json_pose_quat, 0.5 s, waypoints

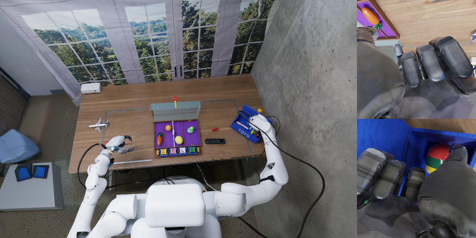R 546 -573 70, -20 -68 -71, -95 -4 30, 66, tips -53 -131 243, -50 -208 243, -15 -141 140, 8 -146 132, 23 -149 128. L 384 281 190, 15 -40 -90, 94 35 0, 39, tips -65 136 233, -64 183 232, -27 144 136, -6 144 133, 13 147 129. Camera -112 -8 1353, 51 0 -86, 0 -100 0
{"right": {"position": [0.546, -0.573, 0.070], "rotation": [0.349, 0.705, -0.598, 0.156], "gripper": 0.066, "thumb": [-0.053, -0.131, 0.243], "index": [-0.050, -0.208, 0.243], "middle": [-0.015, -0.141, 0.140], "ring": [0.008, -0.146, 0.132], "little": [0.023, -0.149, 0.128]}, "left": {"position": [0.384, 0.281, 0.190], "rotation": [0.180, 0.559, 0.800, -0.123], "gripper": 0.039, "thumb": [-0.065, 0.136, 0.233], "index": [-0.064, 0.183, 0.232], "middle": [-0.027, 0.144, 0.136], "ring": [-0.006, 0.144, 0.133], "little": [0.013, 0.147, 0.129]}}

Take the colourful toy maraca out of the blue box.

{"right": {"position": [0.544, -0.577, 0.044], "rotation": [0.350, 0.704, -0.599, 0.154], "gripper": 0.065, "index": [-0.050, -0.207, 0.243]}, "left": {"gripper": 0.042, "thumb": [-0.064, 0.137, 0.233], "index": [-0.063, 0.182, 0.232]}}
